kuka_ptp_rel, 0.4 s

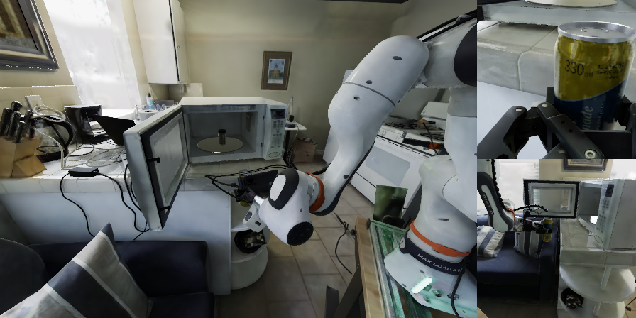R joints 15 18 11 -136 -107 111 -29, 592 61 589, 74 -62 -24, -64 -77 2, 58. Camera 323 587 982, 45 -79 -41, -86 -50 2

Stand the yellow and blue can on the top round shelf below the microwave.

PTP_REL {A1 0.64, A2 7.42, A3 -0.36, A4 2.19, A5 -0.90, A6 -2.88, A7 4.90}
GRIP(17.4)
